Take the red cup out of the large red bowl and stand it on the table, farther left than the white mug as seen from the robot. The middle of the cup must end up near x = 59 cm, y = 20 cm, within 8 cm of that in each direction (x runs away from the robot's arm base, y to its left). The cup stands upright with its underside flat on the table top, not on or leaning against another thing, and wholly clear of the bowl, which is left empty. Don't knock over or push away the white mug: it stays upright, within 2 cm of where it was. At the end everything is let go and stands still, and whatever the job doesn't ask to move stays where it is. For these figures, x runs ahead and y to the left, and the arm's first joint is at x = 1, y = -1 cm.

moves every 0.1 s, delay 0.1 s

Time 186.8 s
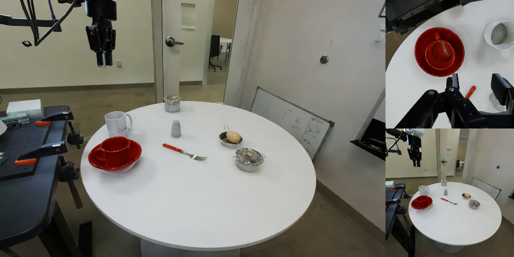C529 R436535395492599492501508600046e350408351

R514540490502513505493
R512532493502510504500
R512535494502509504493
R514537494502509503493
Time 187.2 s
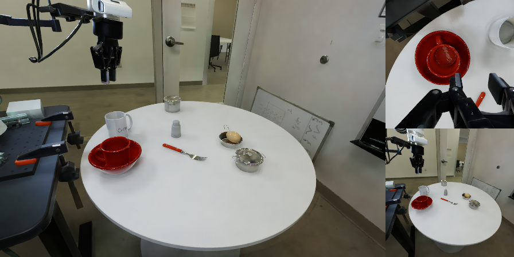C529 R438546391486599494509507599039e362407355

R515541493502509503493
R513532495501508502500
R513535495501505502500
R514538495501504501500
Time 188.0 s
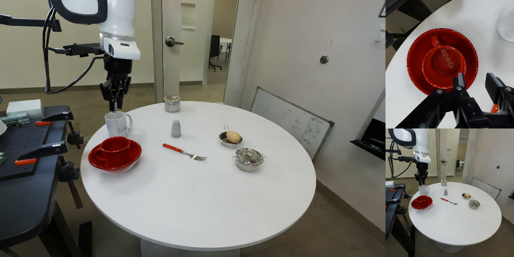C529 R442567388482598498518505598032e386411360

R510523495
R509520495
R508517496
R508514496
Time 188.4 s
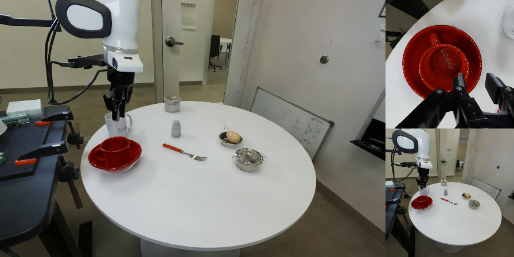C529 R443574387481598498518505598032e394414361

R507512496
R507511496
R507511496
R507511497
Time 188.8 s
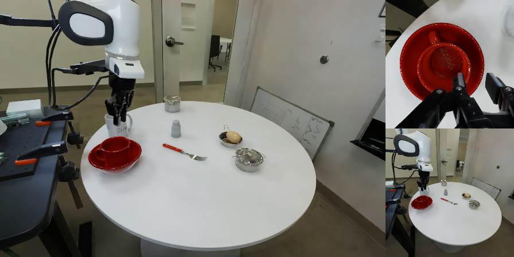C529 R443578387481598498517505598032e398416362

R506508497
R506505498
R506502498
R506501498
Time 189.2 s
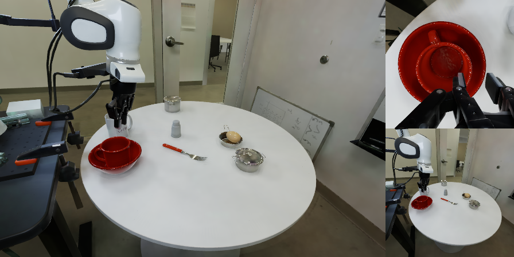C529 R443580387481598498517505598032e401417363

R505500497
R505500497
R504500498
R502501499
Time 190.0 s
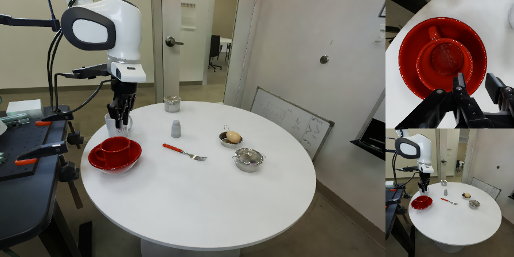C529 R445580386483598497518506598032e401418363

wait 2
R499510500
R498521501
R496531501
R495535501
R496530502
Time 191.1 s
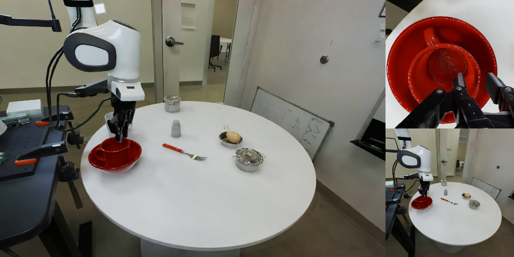C529 R443593386482598498518505598032e413426365

R498509502
R498508502
R498508502
R498509502
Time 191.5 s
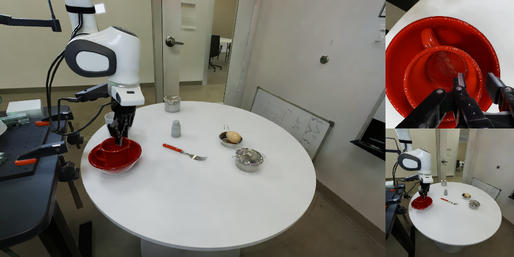C529 R443596386482598498518505598032e415428366

R498507502
R499505502
R499502502
R500500501
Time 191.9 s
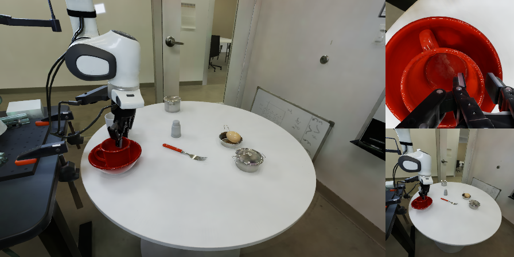C529 R442598386482598498518505598032e417430367

hold
hold
R499499502
R499499502
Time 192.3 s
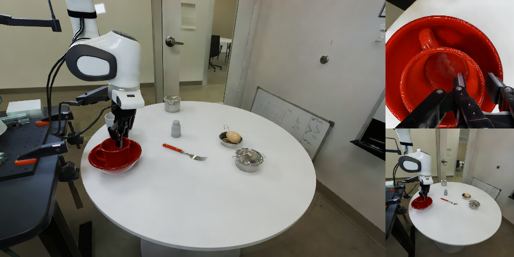C529 R442598386482598498518506598032e417430367

hold
hold
hold
hold
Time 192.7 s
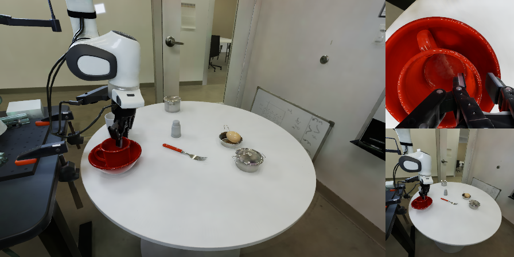C529 R442598386483598497518506598032e417430368

hold
hold
hold
R500499500500500500468
R500499500500500500468
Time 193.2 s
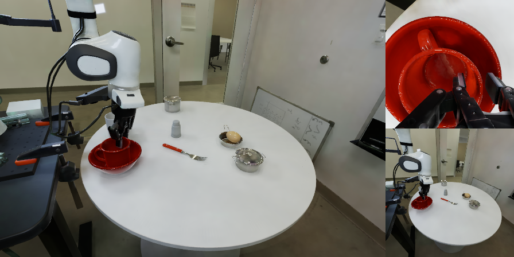C529 R442598386483598497518506598032e417430368

R500499500500500500468
R500499500500500500483
R499499500500500500491
R499499500500500500491
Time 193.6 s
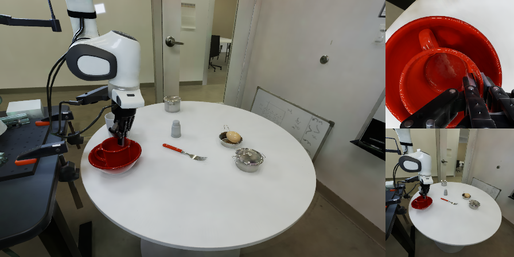C529 R442598386483598497518506598009e416430368

R499499500500500500491
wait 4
R499497500
R499494500
R499487500
R499480500
R497467499
R496456499
R495442501
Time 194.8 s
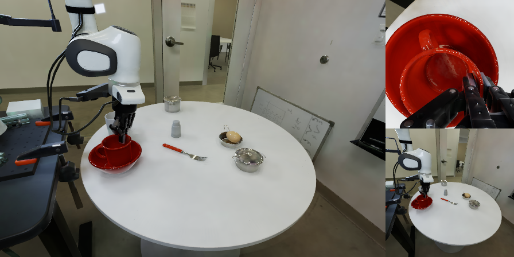C529 R443594386484599497518506598009e413427367

R495432502
R498431514
R500434524
R499454520
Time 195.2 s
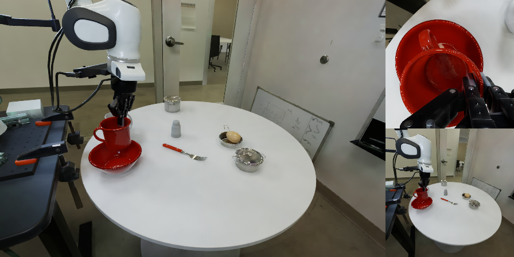C529 R444577389483599497518507598009e399417364

R498474513
R497491505
R496500502
R496502502
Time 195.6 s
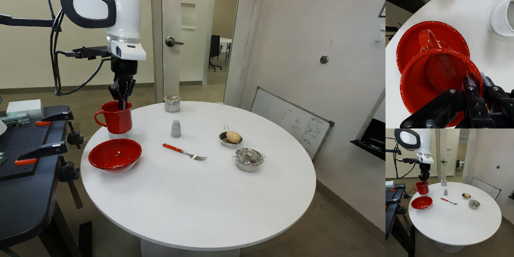C529 R445568393485599496517506598009e389412362

R497501502
R499501503
R500501503
R501501502
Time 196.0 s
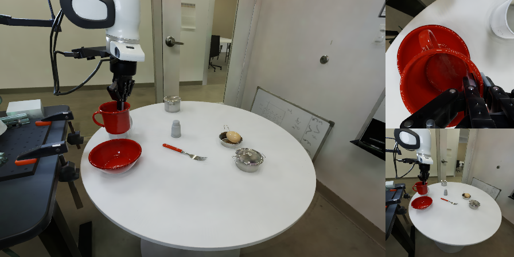C529 R443568393483599497518506598009e389412362

R502501501
R503501500
R503501500
R503501500
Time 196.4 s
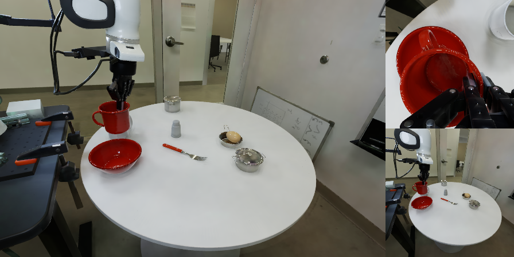C529 R443568394483598497518506598009e389412362

R502501500
hold
hold
hold
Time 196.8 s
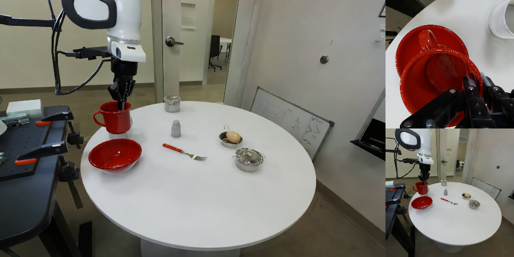C529 R444568394483598497518506598009e390412362

hold
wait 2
R503499513
R506499527
R509500540
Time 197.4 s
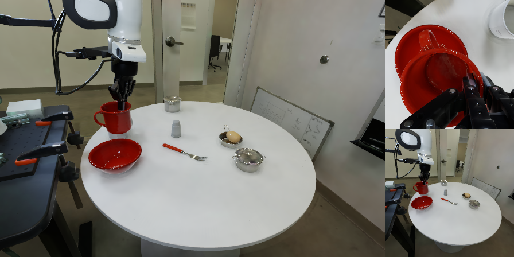C529 R444568395483598497517506598009e391413362

R510501549
R510503551
R510504551
R510505550
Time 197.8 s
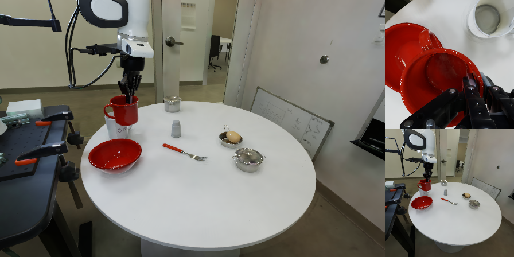C529 R447567408483598498517505598009e394415366

R511505548
R512504547
R513504547497500499491
R513504546497500499491
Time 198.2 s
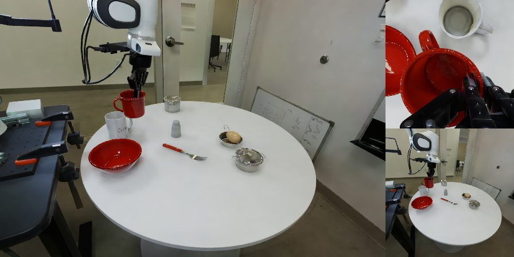C529 R449568423482598500517504598009e398418371

R514504546496500498491
R514505546496500498491
R514505545496500498491
R514505546497500498491
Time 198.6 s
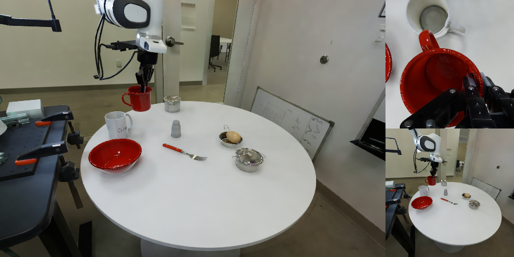C529 R452567437481598499517504598009e403422376

R515506546497500498491
R515506545497500498491
R515510545496501498491
R515514545496501498491
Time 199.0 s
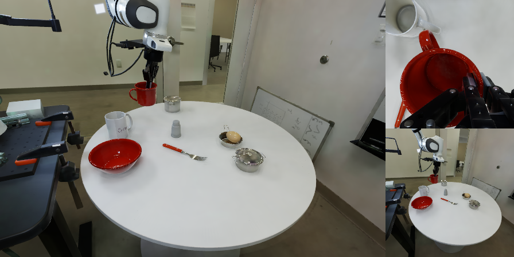C529 R455567451481598500517504599009e407427382

R516517545496500497491
R515527540496500497491
R515536534496500497491
R514541528496501497491
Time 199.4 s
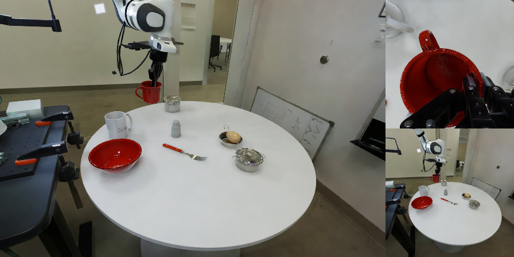C529 R457571465480598500517504599009e411435389

R513548519496501497491
R511549512496500496491
R510546507496500495491
R509538505497500495491
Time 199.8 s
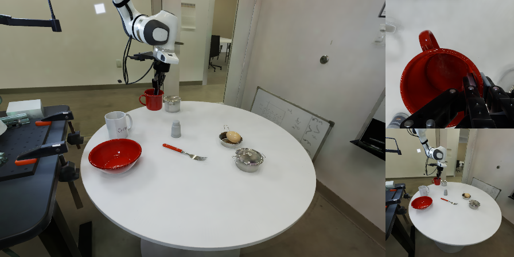C529 R458583470478598499517505598009e416445395

R508531504497500494491
R508525503497500494491
R507520502497500494491
R506518501497500494491
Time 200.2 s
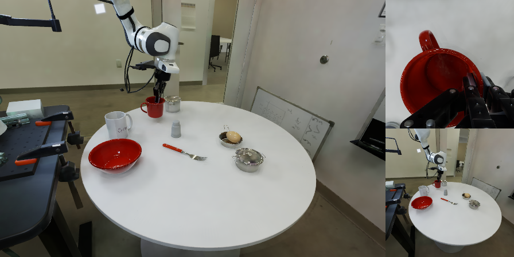C529 R458592471478598498517505598009e418452398

R506516501498500494491
R506514500498500494491
R506513500497500494491
R506513500497500495491
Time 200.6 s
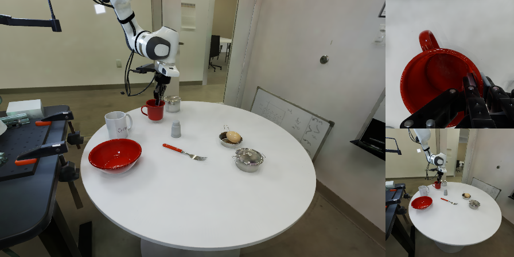C529 R459596471478598499517505598009e419455399

R506514500497500495491
R505512501497500495491
R505510500497500494491
R505507500497499494491
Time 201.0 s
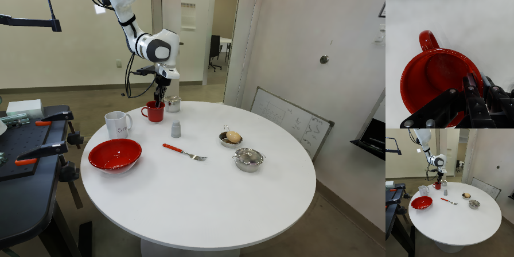C529 R459598471478598498517505598009e420456399

R505505500497499494491
R505504500498499494491
R505505500498500494491
R503504500498500496491
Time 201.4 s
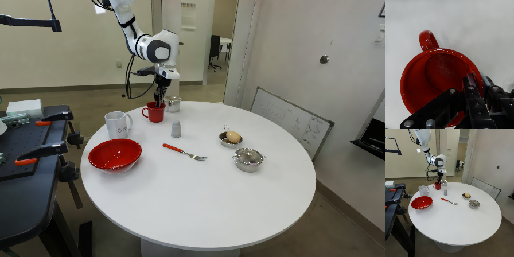C529 R460599472480598498517506598009e419457400

R501504499498500497491
R500502499
R501501499
R501501498
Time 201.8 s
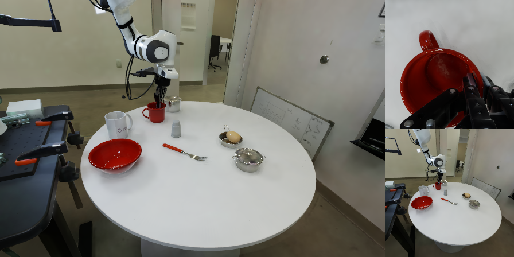C529 R460599472483598496517507598009e418457401

R501501498
R501501498
R501501498
hold
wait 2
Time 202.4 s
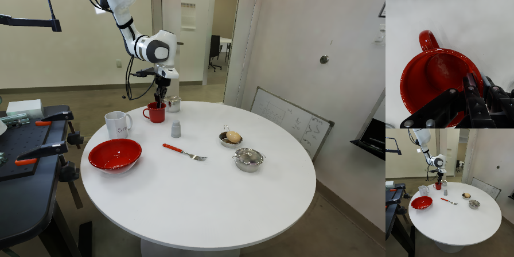C529 R460599472484599496517507598009e418457401

hold
R498501499500500501527
R498501499500500501527
R498501499500500501527
R499500500501500501517
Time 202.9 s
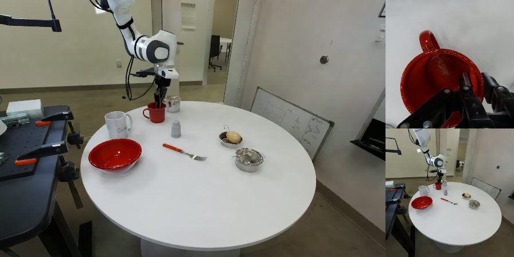C529 R460600471483599496517507598025e418457401

R499498501501500500505
R499497502
R498497502
R498497501
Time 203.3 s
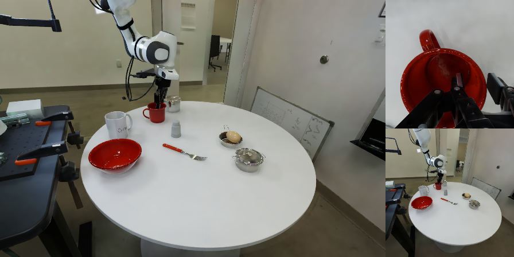C529 R461600471484599496518507598036e419457401

R498497501
R499497500
R499497500
R500497499
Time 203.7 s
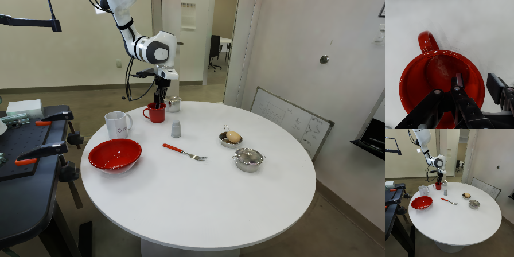C529 R460600472483599496518507598036e418457401

R500486499
R501476499
R501460499500500501509
R500447498499500501509
R497438494498500502535
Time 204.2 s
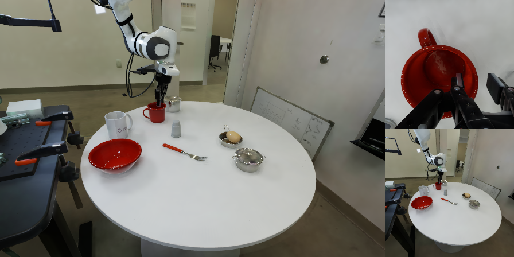C529 R462594473484599498517505598040e417453399

R494434491498500502527
R488442487499500502540
R484451484499501502532
R484470486500501503519
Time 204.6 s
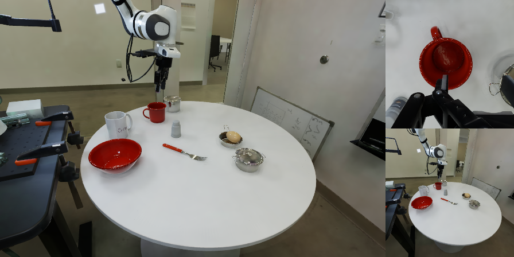C529 R462576471486599497516506598075e413443395

R487485490500501503507
R490495495500501504500
R493500499500502504500
R495501502500502504500
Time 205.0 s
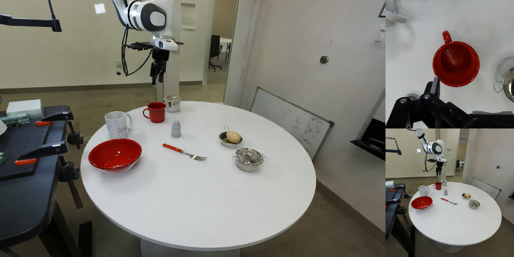C529 R460570468486599496516506598089e410436392

R496500503500502503500
R498500503
R499500503
R501499503
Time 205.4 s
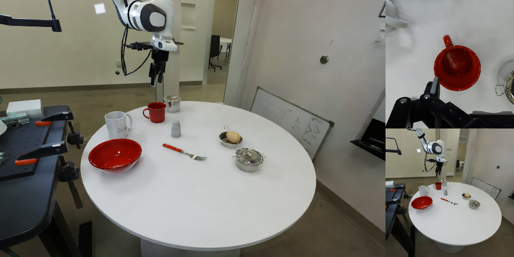C529 R458571468484599496517507598089e410436392

R502499503
R502500503
R501501503
R500502502
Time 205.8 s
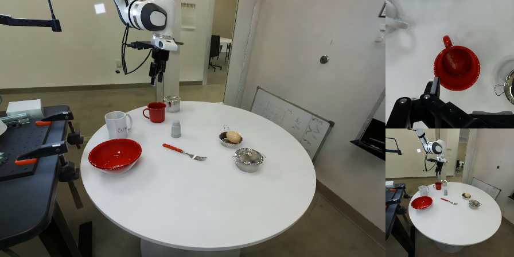C529 R459570468483598496518507598089e410436392

R500503502
R500503501
R501502501
R501502500
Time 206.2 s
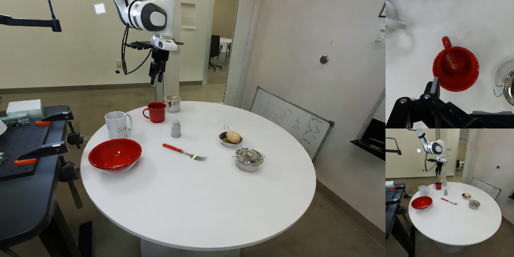C529 R458570468483598496517507598089e410437392

hold
hold
hold
hold
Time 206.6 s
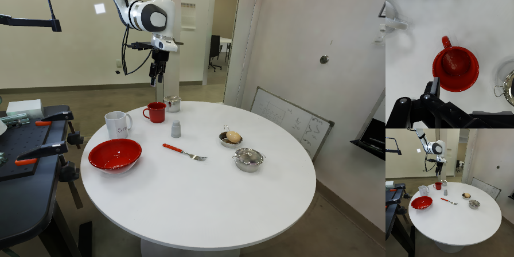C529 R459571468483598496517507598089e410437392

hold
hold
hold
hold
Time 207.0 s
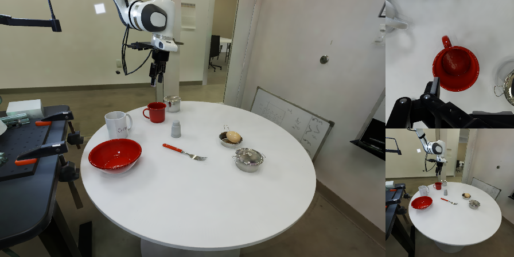C529 R459571468483598496517507598089e410437392

hold
hold
hold
hold
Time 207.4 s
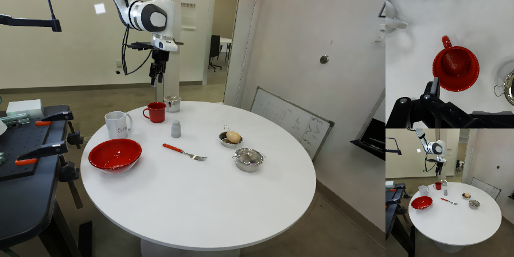C529 R459571468483598496517507598089e410437392

hold
hold
hold
hold
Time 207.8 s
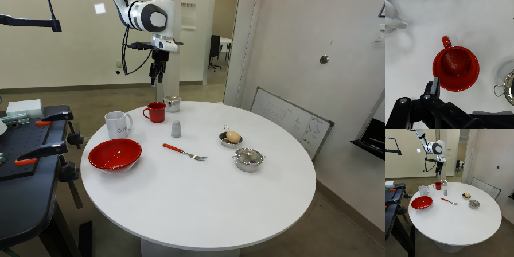C529 R459571468483598496517507598089e410437392

done
